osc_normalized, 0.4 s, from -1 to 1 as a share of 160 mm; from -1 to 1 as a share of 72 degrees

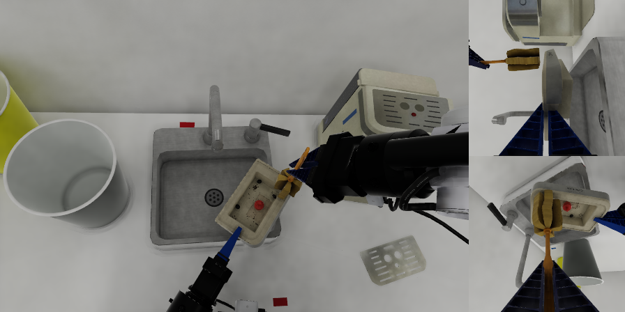R 371 26 298, 30 41 -86, -89 45 -9, 12. L 285 118 150, 81 -59 0, 0 0 -100, 8. Camera 158 192 827, 41 -10 -91, -4 -100 9

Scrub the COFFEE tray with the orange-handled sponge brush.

[-0.215, -0.435, -0.436, -0.205, -0.012, 0.201, 1.00, 0.001, 0.001, -0.001, -0.001, 0.000, 0.000, 1.00]
